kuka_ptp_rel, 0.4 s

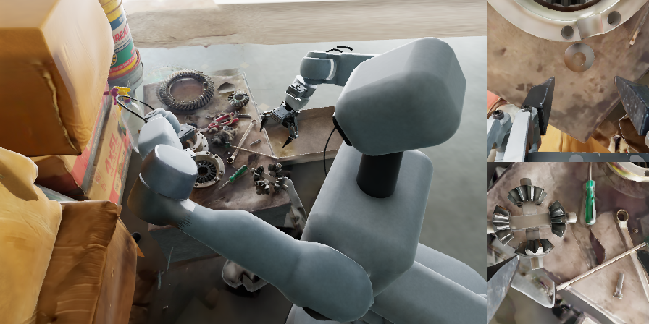R joints -134 12 103 126 27 -28 -65, 335 -283 163, 26 40 -88, 96 -20 19, 101. L joints -50 -85 104 -70 -55 28 59, 543 6 96, 0 -1 -100, -97 25 0, 55. Camera 61 430 1016, 29 -54 -79, -88 -48 0

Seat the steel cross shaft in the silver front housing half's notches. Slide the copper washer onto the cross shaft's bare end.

R: PTP_REL {A1 -2.72, A2 -20.13, A3 -2.64, A4 1.59, A5 -12.95, A6 3.03, A7 -6.52}
L: GRIP(54.3)
